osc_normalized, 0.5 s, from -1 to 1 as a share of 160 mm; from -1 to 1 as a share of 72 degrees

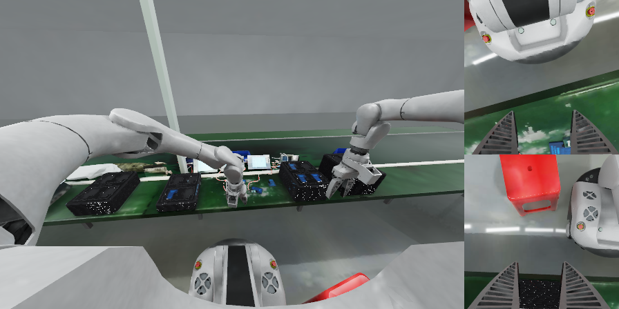R 222 -490 168, 0 0 -100, -12 99 0, 66. L 289 -6 50, 32 -7 -95, 20 98 0, 85. Base. Camera -239 25 654, 88 -1 -48, -1 -100 0

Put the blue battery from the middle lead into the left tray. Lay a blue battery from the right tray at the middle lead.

[0.000, 0.000, 0.000, 0.000, 0.000, 0.000, -0.09, 0.000, 0.000, 0.000, 0.000, 0.000, 0.000, -0.42, 0.157, -0.003, -0.005]
